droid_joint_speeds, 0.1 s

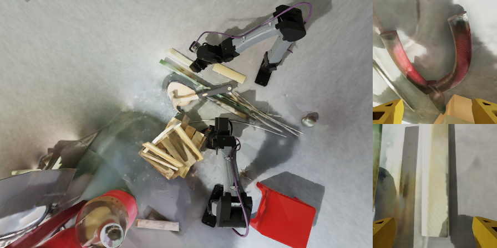R joints 28 97 54 -11 20 33, 383 -259 69, 65 -5 -76, -17 -98 -8, 68. L joints -68 99 66 -46 -9 102, 156 90 62, 22 -12 -97, -18 97 -16, 60. Camera 233 219 1007, 6 -15 -99, -92 -39 0

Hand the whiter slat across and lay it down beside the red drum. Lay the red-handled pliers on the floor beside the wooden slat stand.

[0.00, 0.00, 0.00, 0.01, -0.01, 0.00, 0.28, 0.00, 0.01, 0.03, -0.02, -0.01, -0.04, 0.36]
